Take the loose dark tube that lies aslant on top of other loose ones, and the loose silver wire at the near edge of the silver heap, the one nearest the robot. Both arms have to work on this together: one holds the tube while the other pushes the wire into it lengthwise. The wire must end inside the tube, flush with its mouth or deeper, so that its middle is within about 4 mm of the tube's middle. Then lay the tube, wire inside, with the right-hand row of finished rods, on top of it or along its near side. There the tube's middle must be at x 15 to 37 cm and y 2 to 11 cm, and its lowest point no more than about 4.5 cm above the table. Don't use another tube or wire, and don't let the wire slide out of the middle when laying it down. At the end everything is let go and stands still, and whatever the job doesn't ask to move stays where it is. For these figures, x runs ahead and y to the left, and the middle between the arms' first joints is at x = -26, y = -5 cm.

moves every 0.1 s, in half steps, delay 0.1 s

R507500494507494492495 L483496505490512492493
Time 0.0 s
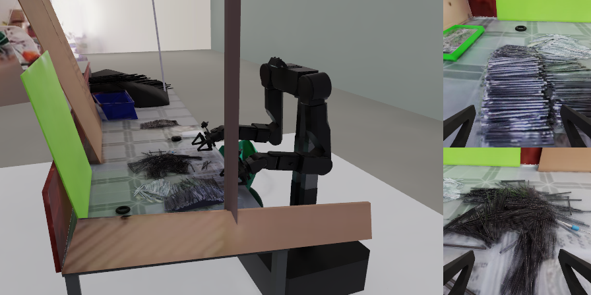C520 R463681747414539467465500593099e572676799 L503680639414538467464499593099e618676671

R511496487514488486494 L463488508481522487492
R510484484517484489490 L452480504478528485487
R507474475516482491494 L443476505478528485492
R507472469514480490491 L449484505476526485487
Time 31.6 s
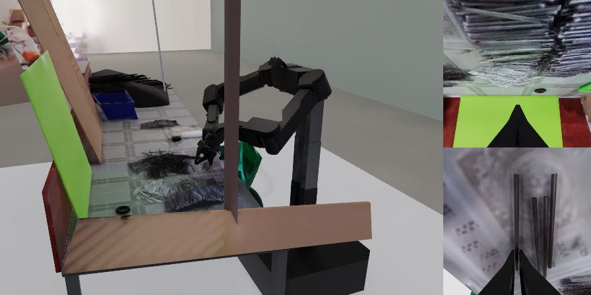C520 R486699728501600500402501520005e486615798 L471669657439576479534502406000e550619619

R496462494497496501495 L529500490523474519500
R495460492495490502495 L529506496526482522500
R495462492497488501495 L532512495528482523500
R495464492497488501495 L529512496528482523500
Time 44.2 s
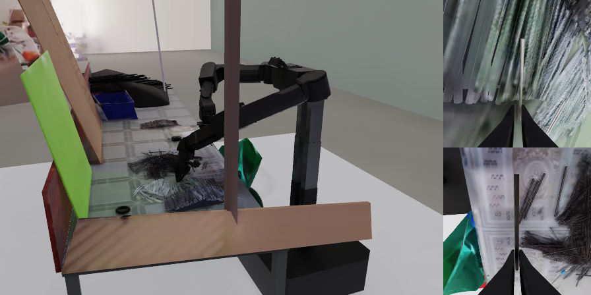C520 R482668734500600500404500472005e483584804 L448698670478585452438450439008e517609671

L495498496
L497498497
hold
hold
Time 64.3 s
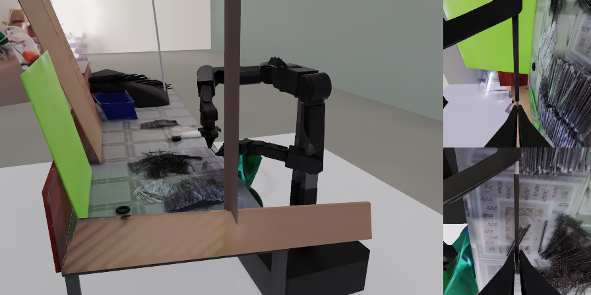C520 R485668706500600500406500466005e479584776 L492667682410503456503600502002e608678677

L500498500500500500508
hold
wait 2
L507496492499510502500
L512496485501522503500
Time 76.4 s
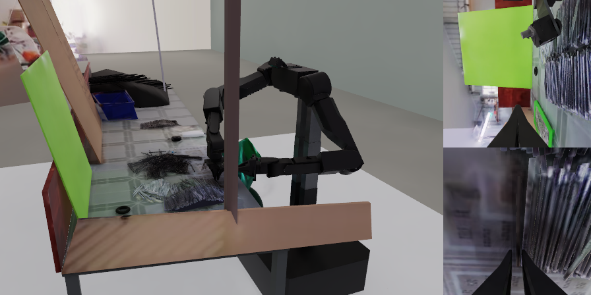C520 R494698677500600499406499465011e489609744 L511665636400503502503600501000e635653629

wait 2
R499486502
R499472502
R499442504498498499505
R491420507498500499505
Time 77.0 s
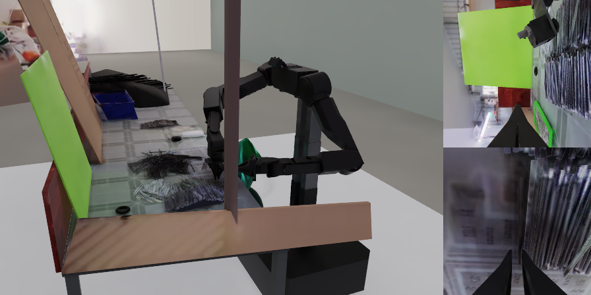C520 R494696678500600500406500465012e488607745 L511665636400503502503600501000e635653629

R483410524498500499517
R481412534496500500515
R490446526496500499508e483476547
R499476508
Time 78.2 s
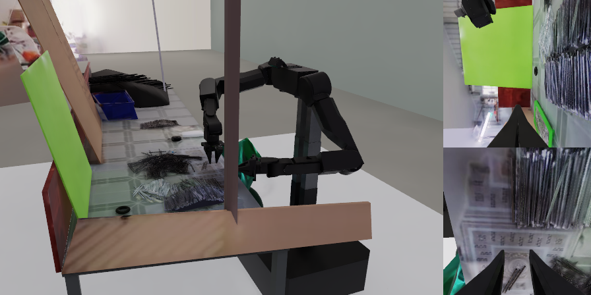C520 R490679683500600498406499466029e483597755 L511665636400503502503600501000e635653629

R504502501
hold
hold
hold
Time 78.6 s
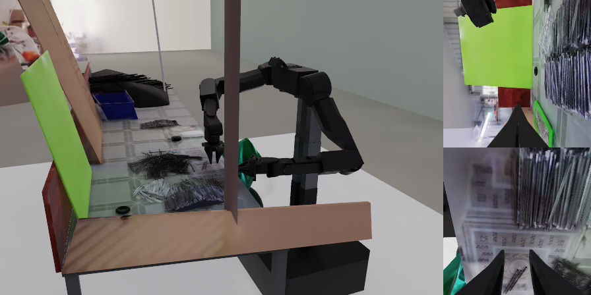C520 R491679683500600498406500466029e483598755 L511665636400503502503600501000e635653629

hold
hold
hold
hold
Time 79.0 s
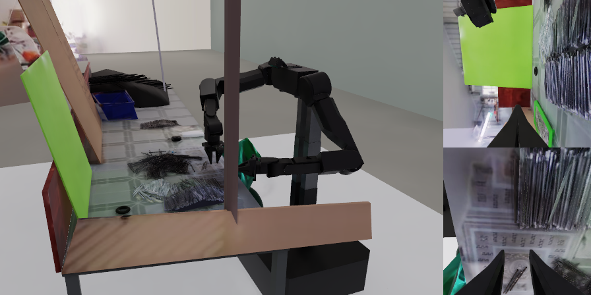C520 R491679683500600498406500466029e483598755 L511665636400503502503600501000e635653629

hold
hold
hold
hold
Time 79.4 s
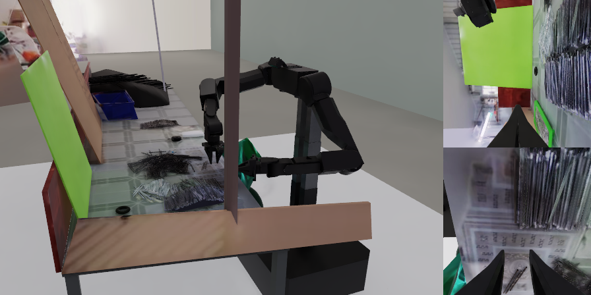C520 R491679683500600498406500466029e483598755 L511665636400503502503600501000e635653629

hold
hold
hold
hold
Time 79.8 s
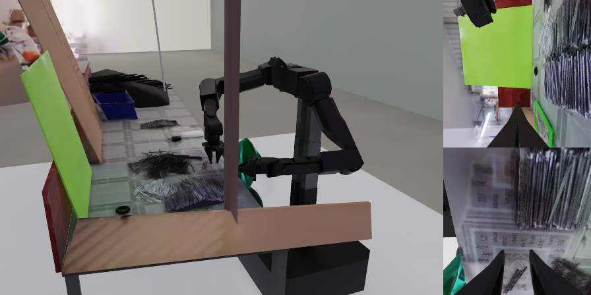C520 R491679683500600498406500466029e483598755 L511665636400503502503600501000e635653629

done
